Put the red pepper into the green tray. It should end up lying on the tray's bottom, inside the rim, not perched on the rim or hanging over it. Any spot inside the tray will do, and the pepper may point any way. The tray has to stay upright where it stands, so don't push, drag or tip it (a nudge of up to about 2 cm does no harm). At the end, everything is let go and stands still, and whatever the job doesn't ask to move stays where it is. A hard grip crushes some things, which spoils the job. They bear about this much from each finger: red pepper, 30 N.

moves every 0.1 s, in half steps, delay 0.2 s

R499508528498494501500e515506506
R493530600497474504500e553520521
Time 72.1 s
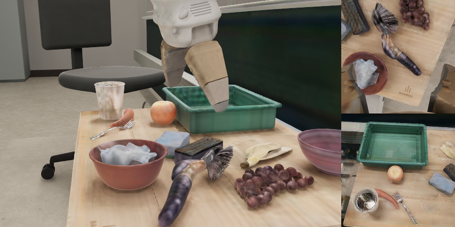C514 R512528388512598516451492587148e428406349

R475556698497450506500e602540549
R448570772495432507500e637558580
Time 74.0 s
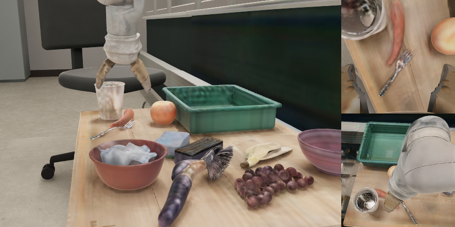C514 R467546496497598522401495509141e475433395

R498524505510500497460
R499514503506500499471
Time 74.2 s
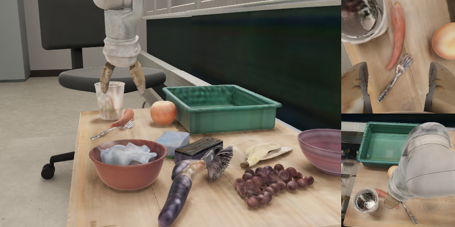C514 R467548498498597526400496508108e475434395

R498514501504502500488
R499514507508500498500
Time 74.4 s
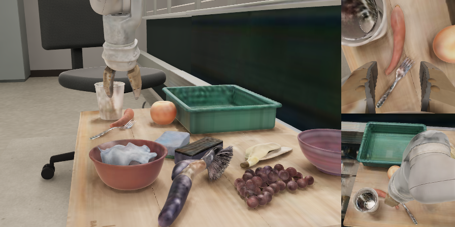C514 R467550498499596529400497508075e476435394

R497514504506500499500
R498514501506500499500
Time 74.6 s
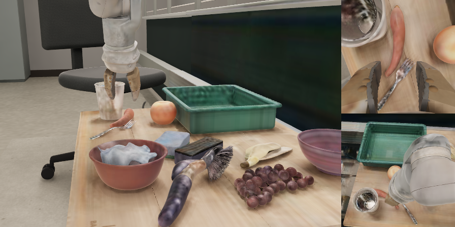C514 R467551499500595531400497508073e476436394

R499514503506500499500
R499514503504500500500
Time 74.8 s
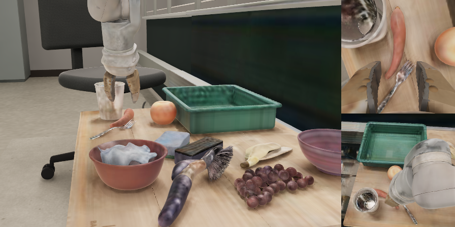C514 R466552500500594533400497508073e477437394

R499510503504500498500
R501510502504500498500
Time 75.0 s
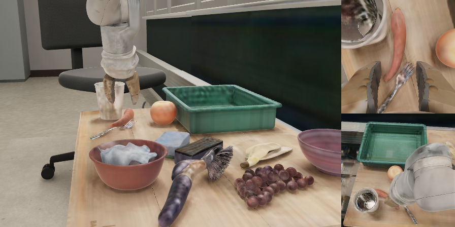C514 R466553500500594535400498508073e477438393

R501508502504500500500
R501510502504502500500
